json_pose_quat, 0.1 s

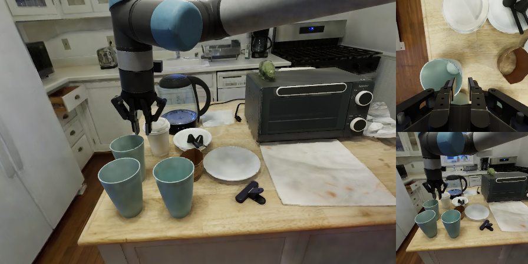R 777 288 171, 11 6 -99, -65 -75 -12, 22. Camera 302 466 409, 70 -53 -48, -63 -77 -6
{"arm": {"position": [0.777, 0.288, 0.171], "rotation": [0.048, -0.936, 0.347, -0.041], "gripper": 0.022}}

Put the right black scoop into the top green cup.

{"arm": {"position": [0.777, 0.287, 0.180], "rotation": [0.047, -0.937, 0.344, -0.048]}}
